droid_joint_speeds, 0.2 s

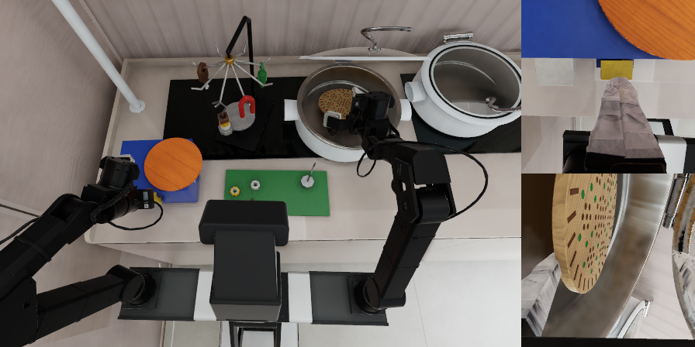R joints 6 113 -69 -19 -2 -90, 526 -284 128, 85 6 -53, 53 4 85, 90. L joints -20 69 -52 41 11 -21, 216 289 160, 43 2 -90, 6 -100 1, 0. Camera 9 -31 844, 37 2 -93, 3 -100 -1

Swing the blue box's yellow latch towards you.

[0.00, 0.00, -0.01, 0.03, 0.00, 0.00, 0.11, 0.00, 0.00, 0.00, 0.00, 0.00, 0.00, 1.00]
